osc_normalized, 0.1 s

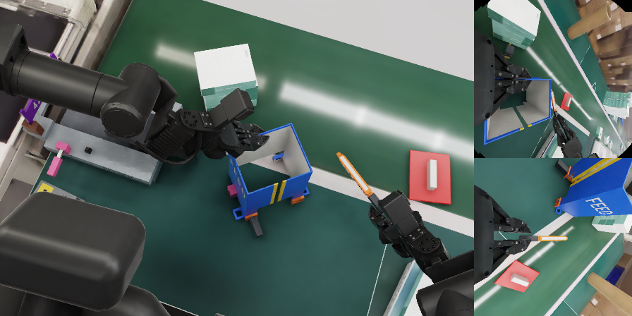R 425 -421 84, 50 37 -78, 78 -59 21, 16. L 451 -128 189, 46 -55 -70, -77 -64 0, 4. Camera 51 -217 1200, 32 11 -94, 34 -94 0

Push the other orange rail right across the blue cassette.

[-0.059, 0.018, 0.001, 0.019, 0.008, -0.030, 1.00, 0.000, 0.000, 0.000, 0.000, 0.000, 0.000, 1.00]
